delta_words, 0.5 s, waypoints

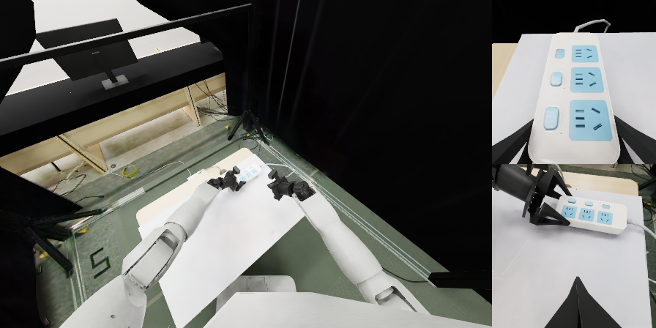R 116 770 397, -56 68 48, 65 -1 76, 0. L -35 875 504, 67 53 52, 62 0 -79, 71. Base. Camera 903, 0 82 57, 100 1 0

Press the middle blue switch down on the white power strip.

R left 51 down 10 near 6 tipnear 2 ccw 13 tipleft 1 L left 4 up 8 near 24 tipaway 1 cw 1 tipright 1 close 41 B500500500
